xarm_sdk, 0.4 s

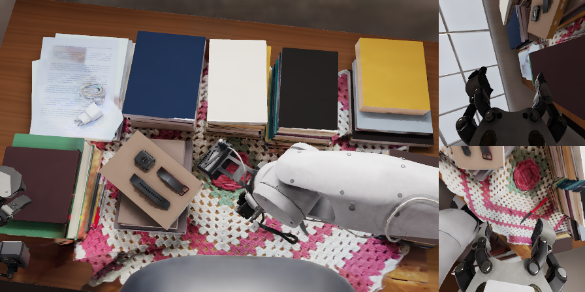R 331 -52 225, 12 17 -98, 82 -58 0, 89. L 310 386 265, 77 -54 -34, -28 19 -94, 95. Camera 188 6 1001, 29 2 -96, 6 -100 0
right.set_servo_cartesian([331.1, -51.8, 224.7, -179.8, -12.0, 54.7])
right.set_gripper_position(628)
left.set_servo_cartesian([309.5, 385.7, 265.0, -110.0, -0.2, -125.1])
left.set_gripper_position(668)

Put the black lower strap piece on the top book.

finish()
